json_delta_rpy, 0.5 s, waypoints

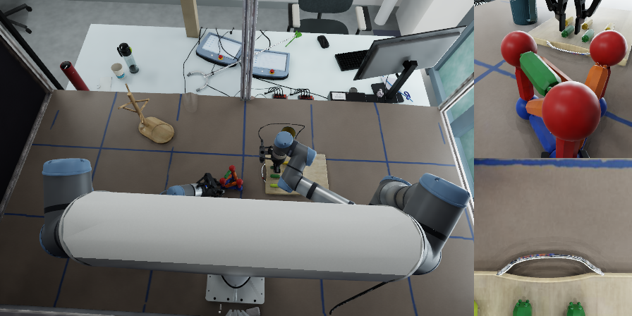R 516 -181 37, 1 0 -100, 100 1 1, 35. L 399 91 20, 39 -67 -64, -86 -50 0, 34. Camera -144 5 1489, 44 1 -90, 4 -100 1

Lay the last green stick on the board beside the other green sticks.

{"right": {"position": {"x": -12.9, "y": 39.3, "z": 45.4}, "rotation": {"roll": 0.0, "pitch": 0.0, "yaw": 9.4}}, "left": {"position": {"x": -0.9, "y": 0.8, "z": -1.9}, "rotation": {"roll": 0.2, "pitch": 0.2, "yaw": 0.0}, "grip": 0.00}}
